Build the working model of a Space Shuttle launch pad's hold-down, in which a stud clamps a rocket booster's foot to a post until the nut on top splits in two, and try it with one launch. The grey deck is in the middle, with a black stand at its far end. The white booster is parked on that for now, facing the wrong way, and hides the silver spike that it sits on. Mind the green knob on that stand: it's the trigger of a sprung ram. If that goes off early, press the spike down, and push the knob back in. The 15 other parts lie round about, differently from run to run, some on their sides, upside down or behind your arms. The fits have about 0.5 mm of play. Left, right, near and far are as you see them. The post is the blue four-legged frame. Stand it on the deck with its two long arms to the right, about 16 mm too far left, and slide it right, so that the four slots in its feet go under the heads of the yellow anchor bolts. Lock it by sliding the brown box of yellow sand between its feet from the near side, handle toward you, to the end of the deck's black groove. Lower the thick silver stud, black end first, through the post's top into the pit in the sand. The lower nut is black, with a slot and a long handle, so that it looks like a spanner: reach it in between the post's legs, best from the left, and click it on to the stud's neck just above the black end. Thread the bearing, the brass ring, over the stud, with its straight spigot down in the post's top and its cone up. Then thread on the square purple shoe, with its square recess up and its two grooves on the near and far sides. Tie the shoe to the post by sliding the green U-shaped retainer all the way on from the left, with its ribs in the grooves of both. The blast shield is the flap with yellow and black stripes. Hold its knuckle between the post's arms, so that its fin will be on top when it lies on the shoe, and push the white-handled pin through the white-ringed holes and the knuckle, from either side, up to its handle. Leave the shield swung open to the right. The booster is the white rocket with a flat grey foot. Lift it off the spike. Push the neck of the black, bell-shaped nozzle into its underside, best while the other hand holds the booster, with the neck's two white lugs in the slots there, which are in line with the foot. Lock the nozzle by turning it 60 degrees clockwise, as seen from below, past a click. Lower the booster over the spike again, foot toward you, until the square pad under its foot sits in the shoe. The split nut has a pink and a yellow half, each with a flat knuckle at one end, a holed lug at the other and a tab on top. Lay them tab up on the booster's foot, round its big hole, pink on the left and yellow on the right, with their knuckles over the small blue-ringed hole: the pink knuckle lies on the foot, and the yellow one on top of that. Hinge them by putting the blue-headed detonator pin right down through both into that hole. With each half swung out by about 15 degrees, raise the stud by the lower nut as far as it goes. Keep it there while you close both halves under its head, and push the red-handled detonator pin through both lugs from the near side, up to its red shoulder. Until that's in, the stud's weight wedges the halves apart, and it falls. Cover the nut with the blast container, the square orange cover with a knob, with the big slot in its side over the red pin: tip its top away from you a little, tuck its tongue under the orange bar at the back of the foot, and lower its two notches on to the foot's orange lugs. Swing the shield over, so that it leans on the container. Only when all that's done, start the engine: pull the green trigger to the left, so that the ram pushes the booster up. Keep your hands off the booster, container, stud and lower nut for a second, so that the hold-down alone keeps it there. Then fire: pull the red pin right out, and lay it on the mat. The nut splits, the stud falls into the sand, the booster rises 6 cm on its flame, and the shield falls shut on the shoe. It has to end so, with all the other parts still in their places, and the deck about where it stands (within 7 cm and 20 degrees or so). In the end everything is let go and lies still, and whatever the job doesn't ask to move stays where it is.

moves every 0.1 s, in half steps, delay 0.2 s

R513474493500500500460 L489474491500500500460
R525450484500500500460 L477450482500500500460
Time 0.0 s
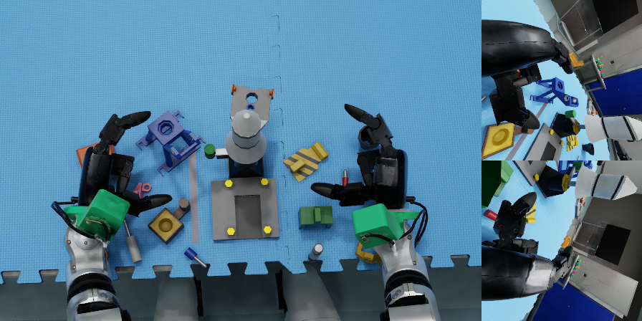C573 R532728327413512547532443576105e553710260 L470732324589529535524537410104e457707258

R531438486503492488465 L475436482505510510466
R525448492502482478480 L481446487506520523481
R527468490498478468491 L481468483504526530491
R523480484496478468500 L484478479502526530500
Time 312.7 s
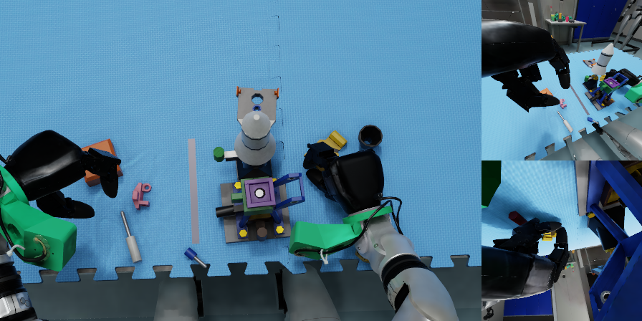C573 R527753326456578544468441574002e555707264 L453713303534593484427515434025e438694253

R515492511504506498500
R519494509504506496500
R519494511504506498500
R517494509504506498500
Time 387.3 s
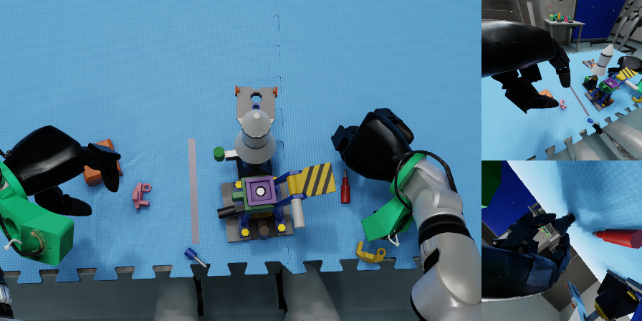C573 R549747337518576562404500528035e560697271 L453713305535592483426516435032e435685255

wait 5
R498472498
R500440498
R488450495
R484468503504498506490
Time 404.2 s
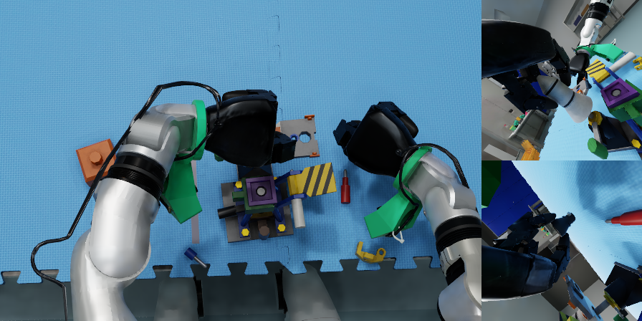C573 R549740337518577562404500527035e567695268 L506713328524578558409498541037e467672278

L506490502
L506490502
L506490504
L506490504
L504490502
L504490502
L506490502
L506492504
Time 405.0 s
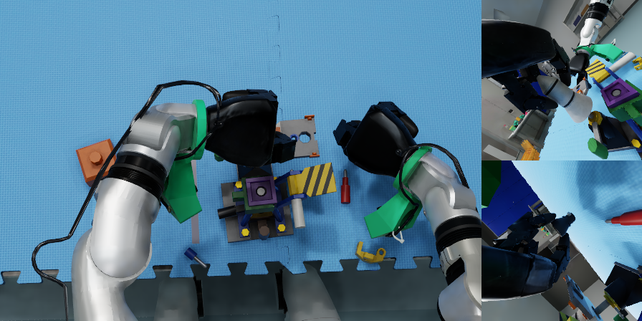C573 R549740337518577562404500527035e567695268 L506713328524578558409498541037e468672278

L504492504
L504492502
L504492502502502498531
L506492502502500498531
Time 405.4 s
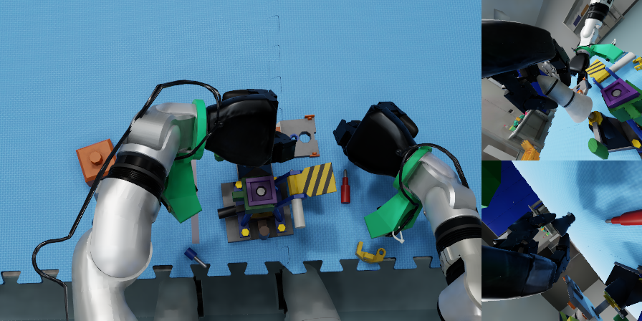C573 R549740337518577562404500527035e567695268 L506713328524578558409498541037e468672278

L504492502502500498526
L500494504502498500516
L500494504502498500512
L500494506502498500509
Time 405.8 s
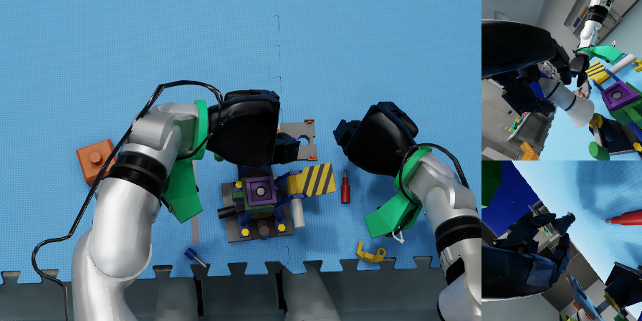C573 R549740337518577562404500527035e567695268 L507713328525578558409498542051e468672278

L502494504502500500507
L500494506502498500506
L498496504502498500506
L498498504502498500506
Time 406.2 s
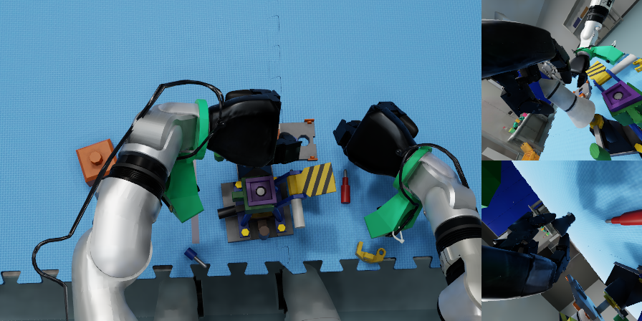C573 R549740337518577562404500527035e567695268 L507712328525577558409498542055e468672278

L500498504502500500505
L500498504502498500505
L498498504500498500505
L494498504500498500505
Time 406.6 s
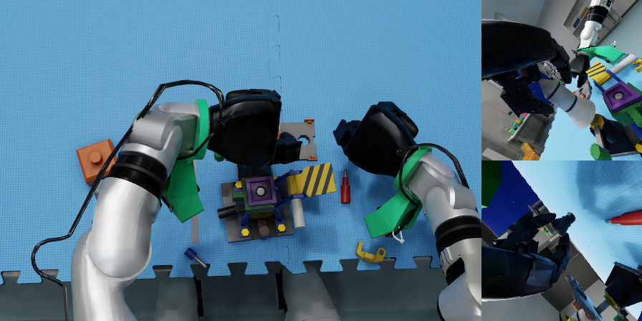C573 R549740337518577562404500527035e567695268 L508712328526577558409498542056e468671278

L498498504500498500505
L496498504502498500505
L496500504502498502505
L498498504502498500505
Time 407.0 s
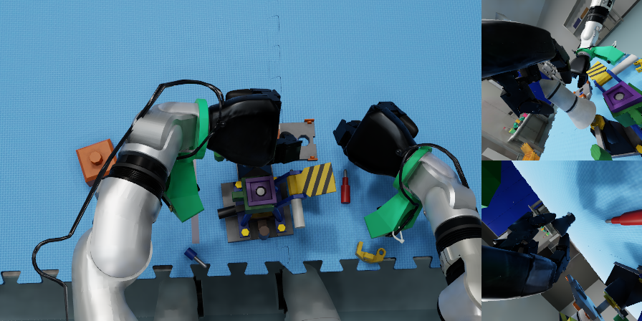C573 R549740337518577562404500527035e567695268 L507712328526577558409498542056e468672278

L500498504500498500505
L500498504500498500505
L498498504500498500505
L496498504500498500505
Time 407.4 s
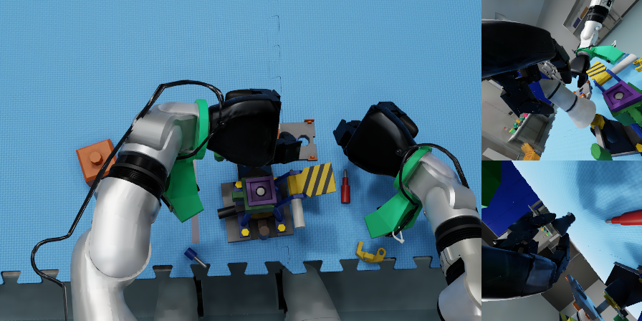C573 R549740337518577562404500527035e567695268 L507712328525577558409498542056e467671278

L498498502500498500505
L498500504502498500505
L498500502502500500505
L498498504502498500505
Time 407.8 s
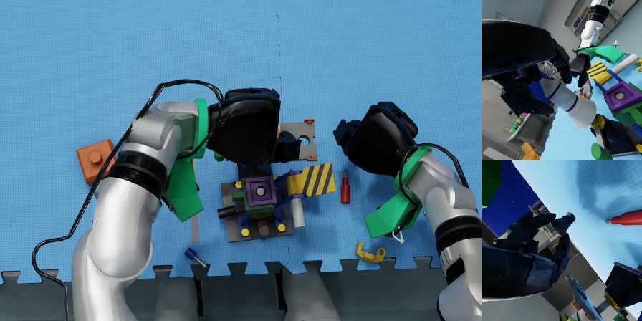C573 R549740337518577562404500527035e567695268 L507712328525577558409498542056e468672278

L498500504500498500505
L498500504500498500505
L498500504500498500505
L496500502500498502505
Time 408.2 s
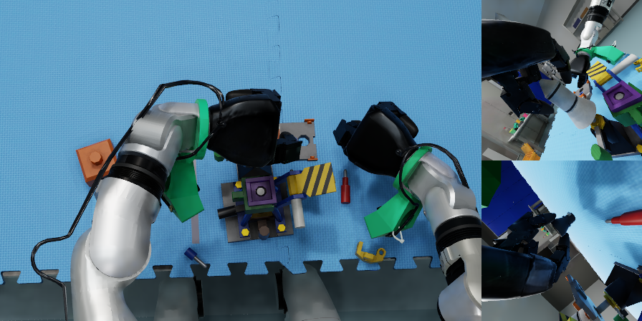C573 R549740337518577562404500527035e567695268 L508712328526577558409498542056e467671278

L494500502500498502505
L496500502500498502505
L498500502500498500505
L498498504500498500505
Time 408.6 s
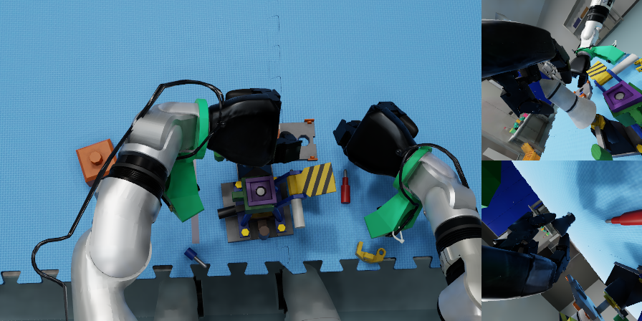C573 R549740337518577562404500527035e567695268 L507712328526577558409498542056e468672278

L498498504500498500505
L498500504500498500505
L498500502500500500505
L498500502500500500505
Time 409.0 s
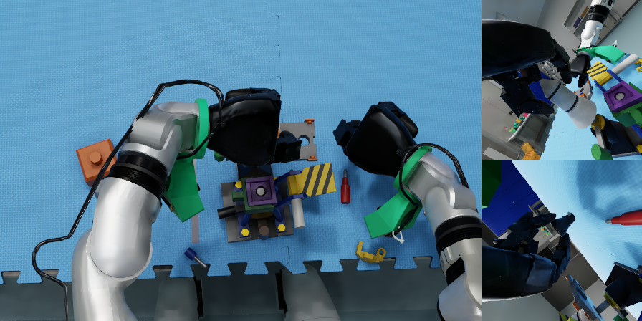C573 R549740337518577562404500527035e567695268 L507712328526577558409498542056e468672278

L496500502500498502505
L494502504502498504505
L496502502502498502505
L498500502502498502505
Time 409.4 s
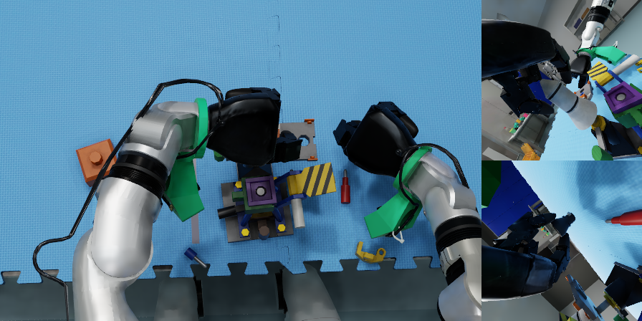C573 R549740337518577562404500527035e567695268 L508712328526577558409499542056e468672278

L500500502500500500505
L498498504500498500505
L496498506500498500505
L494500504500498502505
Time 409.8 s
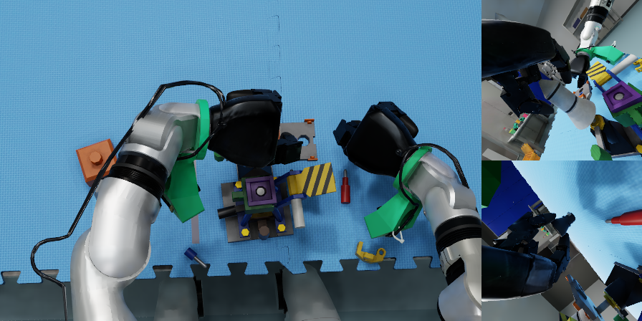C573 R549740337518577562404500527035e567695268 L508712328526577558409498543056e467671278

L496500504500498502505
L494500504502498502505
L494500504502498502505
L498500502502500502505
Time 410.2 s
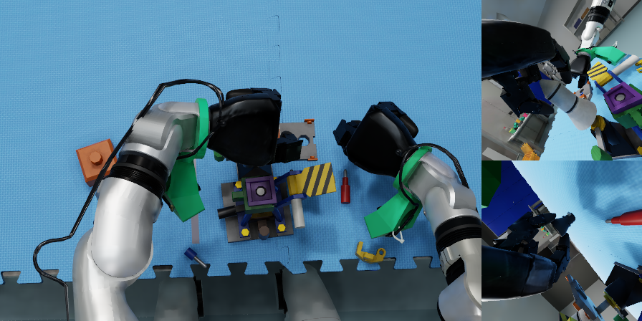C573 R549740337518577562404500527035e567695268 L508712328526577558409499542056e468672278

L498500504502498502505
L498500504502498502505
L491478485
L482454469
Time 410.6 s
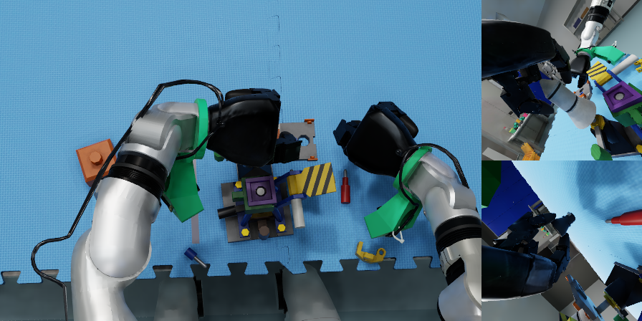C573 R549740337518577562404500527035e567695268 L507712328526577558409498542056e466671278

L492444467500488496500
L520454471500480494500
L525462488500466494500
L527466494501460492500
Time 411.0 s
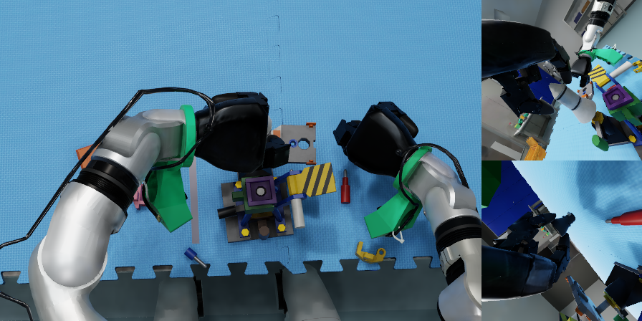C573 R549740337518577562404500527035e567695268 L503707324520577560407495537056e457667276

L522476500501456492500
L520474503503454492500
L518476505503454492500
L514480503500454494500
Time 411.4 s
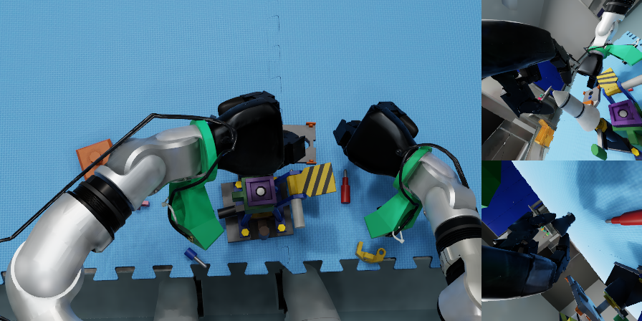C573 R549740337518577562404500527035e567695268 L506703324506577564401496514056e452668273

L512482505500454494500
L512484505502454494500
L512486505502452494500
L510484507504452494500
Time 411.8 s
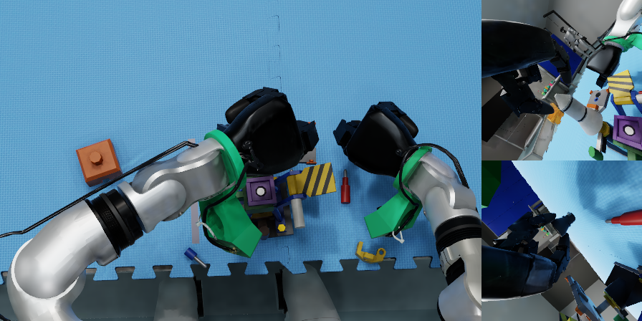C573 R549740337518577562404500527035e567695268 L507701324489576564401496487056e452670274

L512486507504452494500
L505486510506450496500
L503490510506450496500
L504496506504454498500
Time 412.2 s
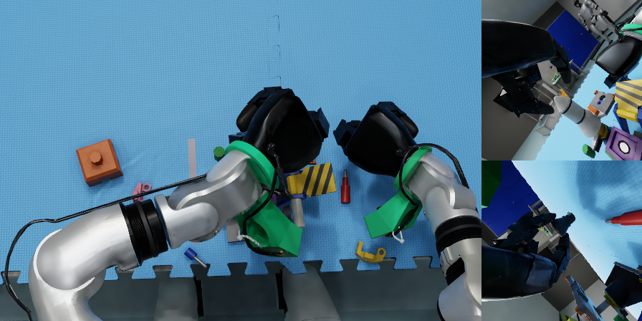C573 R549740337518577562404500527035e567695268 L510701324473577558408497461056e457672276

L501494510506452496500
L505494508506452498500
L501496510506450498500
L499500512506450498500
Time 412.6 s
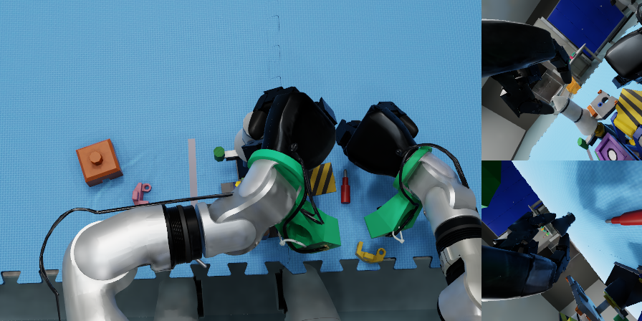C573 R549740337518577562404500527035e567695268 L511701324458577549421497438056e466674278

L497504512508450497500
L499508512508450499500
L493508514508464499500
L485506515506478500500
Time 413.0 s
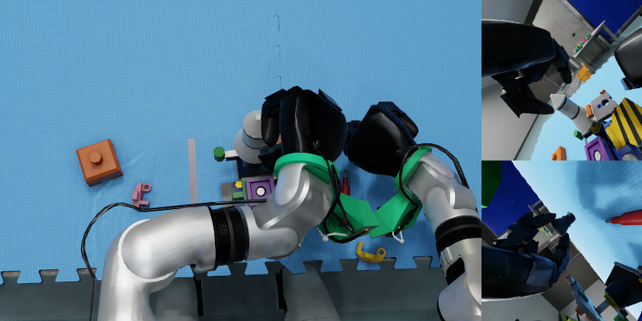C573 R549740337518577562404500527035e567695268 L513703324447576537441497419056e476675278

L481506515506488500500
L489510509504494500500
L491510507504496500500
L493506508
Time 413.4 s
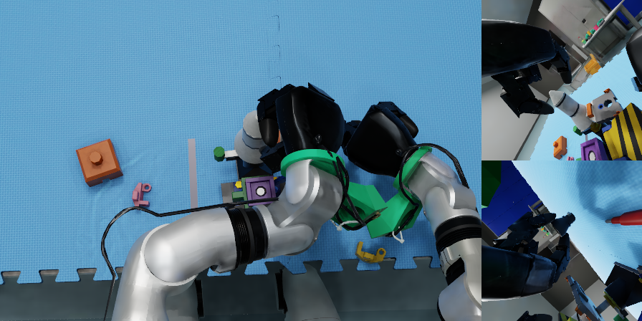C573 R549740337518577562404500527035e567695268 L511705325442576530452498412056e481677277

L496502506
L498500504
hold
hold
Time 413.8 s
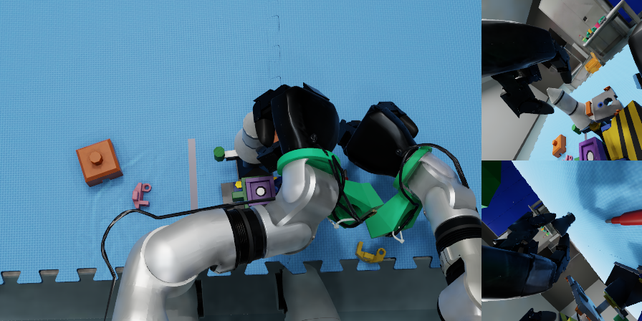C573 R549740337518577562404500527035e567695268 L510707326442576529453498412056e481678277

L500496502
L500496502
hold
hold
hold
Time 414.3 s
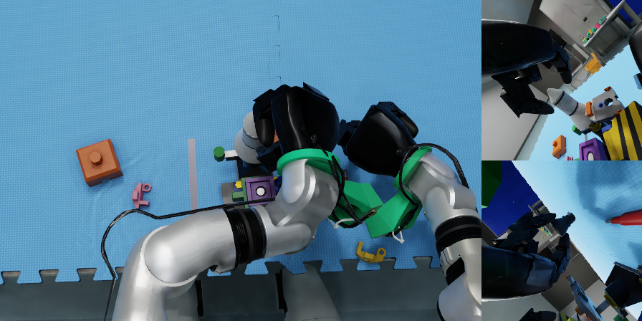C573 R549740337518577562404500527035e567695268 L510707326442576530453499412056e481678277

hold
hold
hold
L494510504500502500500
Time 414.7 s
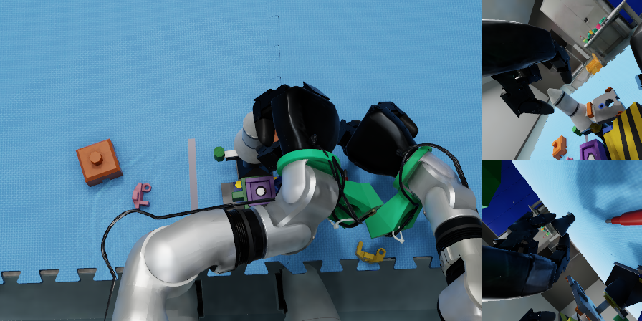C573 R549740337518577562404500527035e567695268 L510706326442575531453500412056e481678277

L487520507500506500500
L490516505500506500500
L492512505500508500500
L494510504500508500500
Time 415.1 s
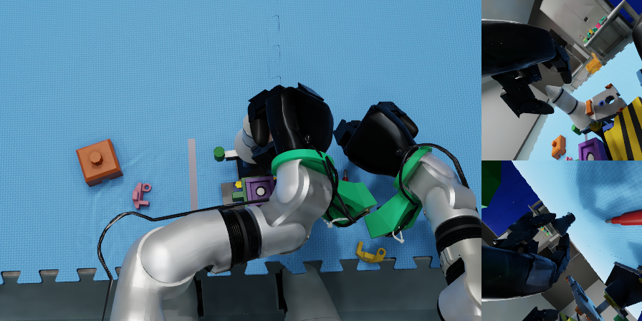C573 R549740337518577562404500527035e567695268 L508709326442576531453500412056e479680277

L492512505500508500500
L496508504500506500500
L498508504
L496508504
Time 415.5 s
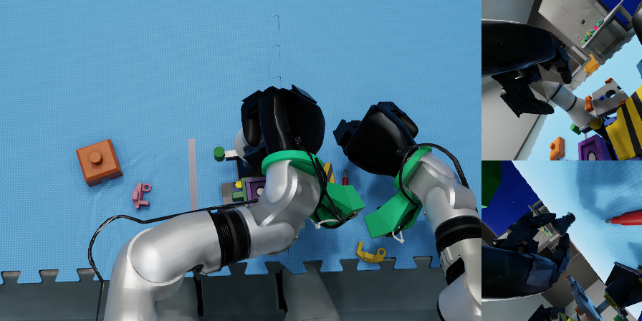C573 R549740337518577562404500527035e567695268 L506711327443575533450499414056e477681277

L494510506
L494508506
L498504504
hold
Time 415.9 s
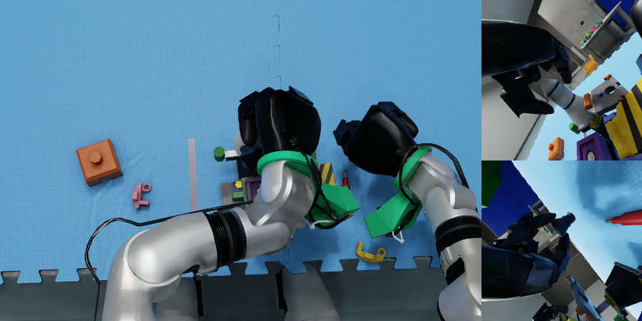C573 R549740337518577562404500527035e567695268 L505713328443575533449499414056e476682277

hold
hold
hold
L500500500496500498500
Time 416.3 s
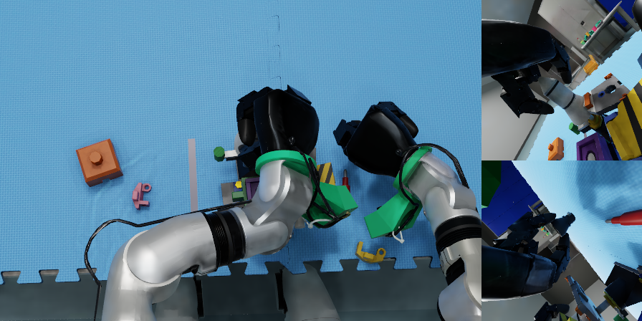C573 R549740337518577562404500527035e567695268 L505713328443575534449500414056e476683277

L498502500
hold
hold
hold
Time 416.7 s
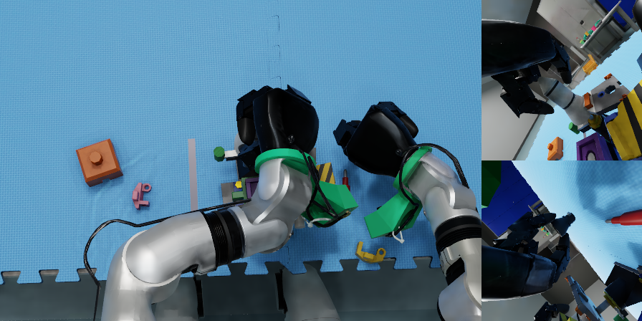C573 R549740337518577562404500527035e567695268 L505713328444576533449499414056e476683277

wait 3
L500500498498502498460
L500500498500500498460
L502502498500500500460
L502500500500500500468
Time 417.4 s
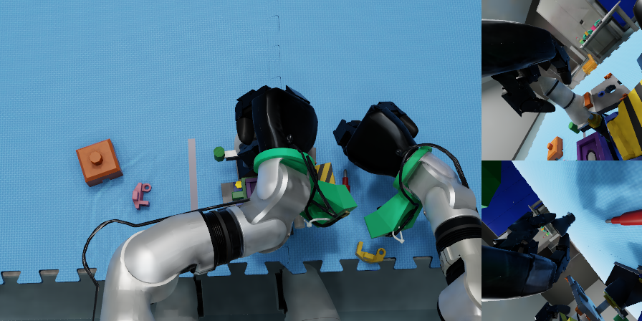C573 R549740337518577562404500527035e567695268 L505713328444576532449499414044e475683277

L502500500500502500468
L504500498500502500468
hold
hold
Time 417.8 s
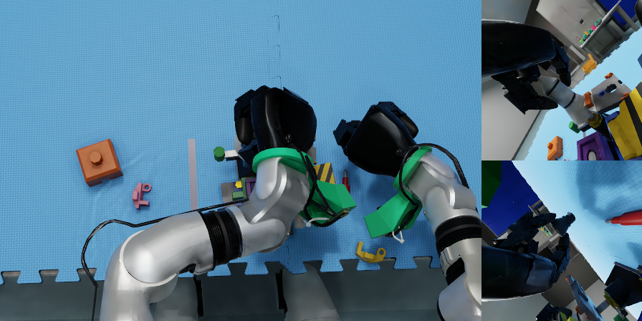C573 R549740337518577562404500527035e567695268 L504714328444576532449499414037e475683277

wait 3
L502488500
L500476500
L502460498
L502444500
L502434502
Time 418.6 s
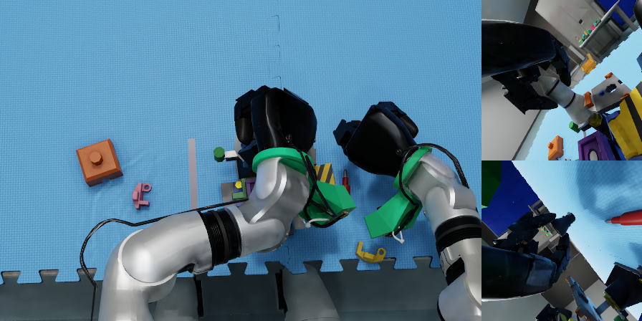C573 R549740337518577562404500527035e567695268 L504713328444577531448497414037e474682277

L502438502
L502442502
L498444502
L496462502
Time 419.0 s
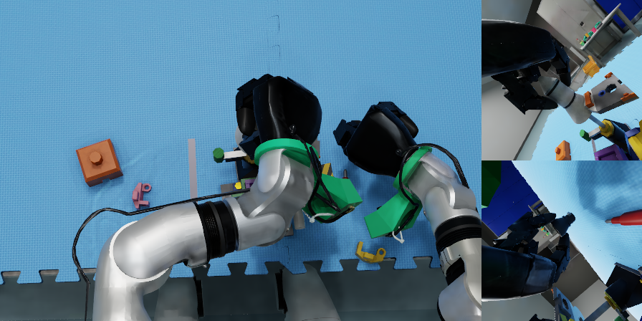C573 R549740337518577562404500527035e567695268 L505703328444576533448498415037e473676278

L498480502
L496492502
L496492504
L496492504
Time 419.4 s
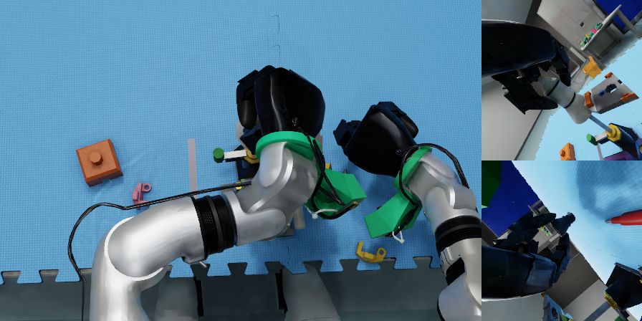C573 R549740337518577562404500527035e567695268 L505698328444576532448498415037e473673279

L496492506
L496492506
L496492504
L496492504
L496492504
L496492506
L496492506
L496492504
R511486493491504513490 L492486493507510488490
R523472486482508527490 L489482485513522481490
R525462482477512536490 L488476479520530473490
R512464479475510540490 L500474474522536474490
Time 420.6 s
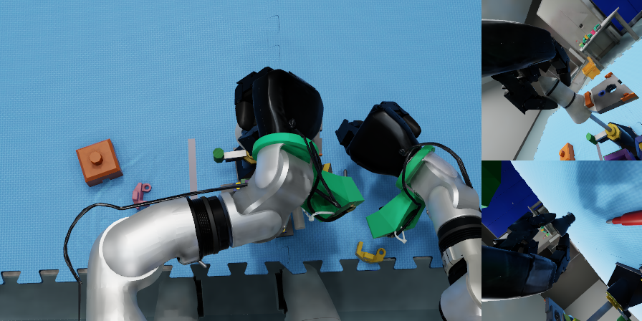C573 R550739336516579560404498529035e568694268 L504698327447578534445499416037e470673278

R504466478475510540490 L502470472522538472490
R502466478475510540490 L504468472524538472490
R501466480475512540490 L498468474524536472490
R499466480475512540490 L498468474522536472490
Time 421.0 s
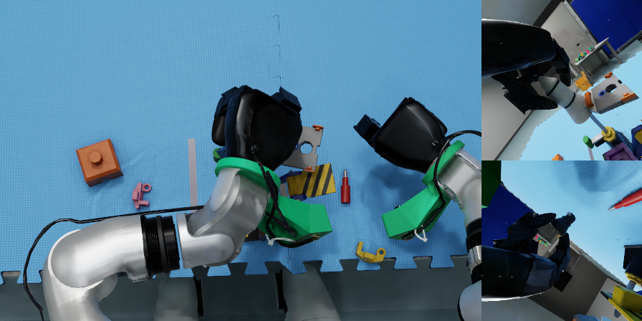C573 R553733333502588547408483537035e572691267 L502696323467580550431516429037e457677275

R498468480475512540490 L500470472522538472490
R498466480477512542490 L500468472522538472490
R496468480477510542490 L500470470522538472490
R494468479475510540490 L498470472522538472490
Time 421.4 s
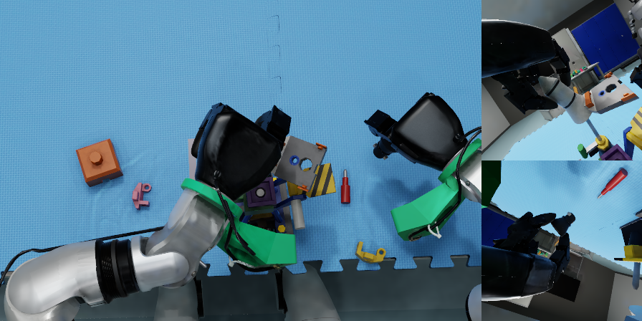C573 R553728329485593533417470547035e574689266 L500694318491577563423535447037e446681268

R492468479475512540490 L498470470520538471490
R490466479477512540490 L496470472520538471490
R485464481479512541490 L496470472520538471490
R483462485479512541490 L496474472520538471490
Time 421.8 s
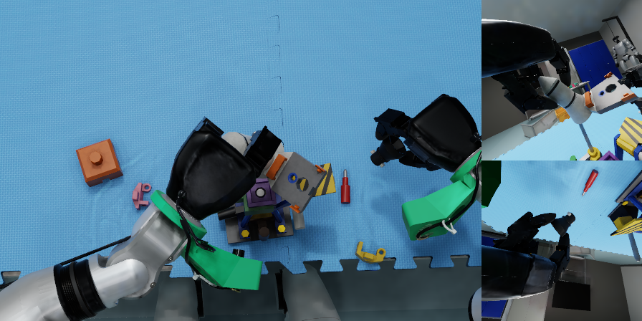C573 R553724325466592520429461558035e575690265 L499691314517569570420552469037e438683260

R483464485479512541490 L494476471520536471490
R481460487481512541490 L492478471518536473490
R479464482479512541490 L490478471518536473490
R479462482479512541490 L488478471516536473490
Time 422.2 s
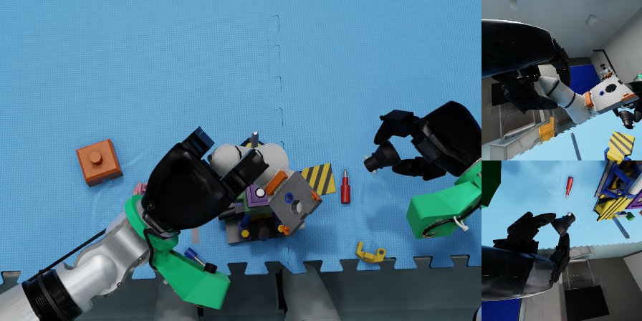C573 R550720322447584510443456569035e577693260 L499688309543556571425566493037e434683253

R477466482477512540490 L491484481509522481490
R475464484479512541490 L495490492505510488490
R473468482477510538490 L496492500500502494490
R473470480477510538490 L496494502
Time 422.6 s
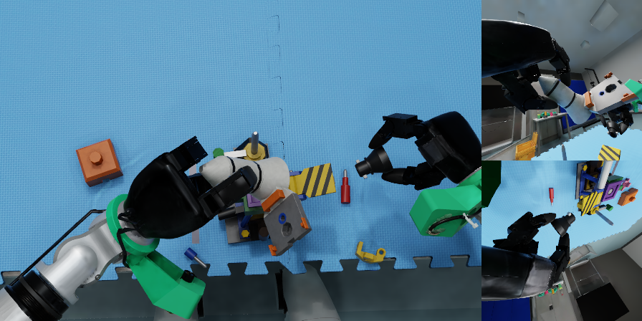C573 R546716318430571503459456580035e579695255 L498685305561544566435575511037e433683251

R471470480477512538490 L496494502
R469472480477512538490 L496492502
R465472481479512539490 L496492500
R465474481479512539490 L496492500
